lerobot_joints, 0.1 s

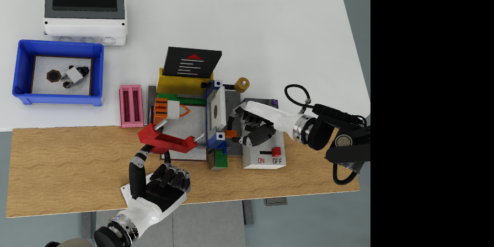R joints 87 -22 -37 100 -11 -30 -7, 330 -24 116, -34 88 -33, 94 31 -13, 16, tips -110 118 150, -123 161 166, -106 114 121, -122 112 104, -143 110 95. L joints 28 23 -64 -117 -54 19 8, 287 148 176, 100 6 -7, 0 -71 -70, 39, tips 48 107 187, 51 181 197, 52 125 145, 71 129 131, 93 133 126. Camera 153 203 774, 29 -17 -94, -4 -98 17
{"right_j1.pos": 87.0, "right_j2.pos": -22.1, "right_j3.pos": -36.7, "right_j4.pos": 100.2, "right_j5.pos": -11.0, "right_j6.pos": -29.5, "right_j7.pos": -7.3, "right_grip.pos": 17, "right_thumb_x.pos": -109.5, "right_thumb_y.pos": 118.2, "right_thumb_z.pos": 150.4, "right_index_x.pos": -123.1, "right_index_y.pos": 160.6, "right_index_z.pos": 165.6, "right_middle_x.pos": -106.3, "right_middle_y.pos": 114.1, "right_middle_z.pos": 121.0, "right_ring_x.pos": -122.1, "right_ring_y.pos": 112.1, "right_ring_z.pos": 104.3, "right_little_x.pos": -143.5, "right_little_y.pos": 110.1, "right_little_z.pos": 95.4, "left_j1.pos": 27.7, "left_j2.pos": 22.7, "left_j3.pos": -63.6, "left_j4.pos": -116.9, "left_j5.pos": -53.7, "left_j6.pos": 19.3, "left_j7.pos": 8.2, "left_grip.pos": 41, "left_thumb_x.pos": 47.7, "left_thumb_y.pos": 106.7, "left_thumb_z.pos": 186.8, "left_index_x.pos": 51.0, "left_index_y.pos": 180.7, "left_index_z.pos": 197.3, "left_middle_x.pos": 52.3, "left_middle_y.pos": 124.7, "left_middle_z.pos": 144.6, "left_ring_x.pos": 70.6, "left_ring_y.pos": 129.5, "left_ring_z.pos": 131.2, "left_little_x.pos": 92.7, "left_little_y.pos": 133.2, "left_little_z.pos": 125.8}

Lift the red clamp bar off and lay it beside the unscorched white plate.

{"right_j1.pos": 87.0, "right_j2.pos": -22.1, "right_j3.pos": -36.7, "right_j4.pos": 100.2, "right_j5.pos": -11.0, "right_j6.pos": -29.5, "right_j7.pos": -7.3, "right_grip.pos": 0, "right_thumb_x.pos": -109.6, "right_thumb_y.pos": 118.3, "right_thumb_z.pos": 150.3, "right_index_x.pos": -123.1, "right_index_y.pos": 160.5, "right_index_z.pos": 165.6, "right_middle_x.pos": -106.3, "right_middle_y.pos": 114.1, "right_middle_z.pos": 121.0, "right_ring_x.pos": -122.0, "right_ring_y.pos": 112.1, "right_ring_z.pos": 104.2, "right_little_x.pos": -143.4, "right_little_y.pos": 110.1, "right_little_z.pos": 95.4, "left_j1.pos": 31.0, "left_j2.pos": 19.7, "left_j3.pos": -65.0, "left_j4.pos": -116.1, "left_j5.pos": -59.8, "left_j6.pos": 19.4, "left_j7.pos": 6.9, "left_grip.pos": 0, "left_thumb_x.pos": 47.7, "left_thumb_y.pos": 106.7, "left_thumb_z.pos": 186.8, "left_index_x.pos": 51.0, "left_index_y.pos": 180.6, "left_index_z.pos": 197.3, "left_middle_x.pos": 52.3, "left_middle_y.pos": 124.7, "left_middle_z.pos": 144.6, "left_ring_x.pos": 70.6, "left_ring_y.pos": 129.5, "left_ring_z.pos": 131.2, "left_little_x.pos": 92.7, "left_little_y.pos": 133.2, "left_little_z.pos": 125.8}
